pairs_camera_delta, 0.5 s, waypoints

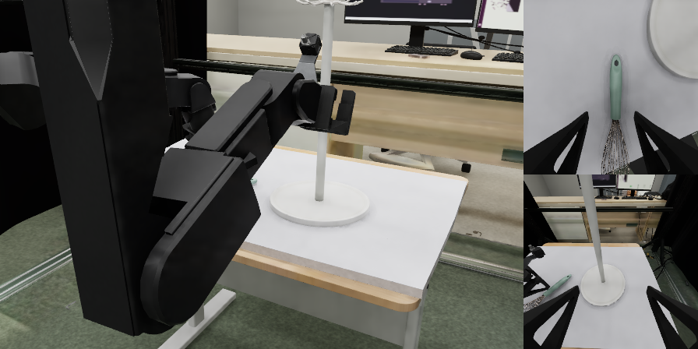R 96 -100 800, 43 6 90, 88 17 -44, 99. L -101 -30 1056, 24 84 49, 51 32 -80, 65. Camera 431, 0 -93 -37

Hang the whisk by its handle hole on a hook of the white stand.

L: position x=+13 y=+37 z=+16 rotation rx=-1.0 ry=+0.1 rz=+0.6 grip=-15
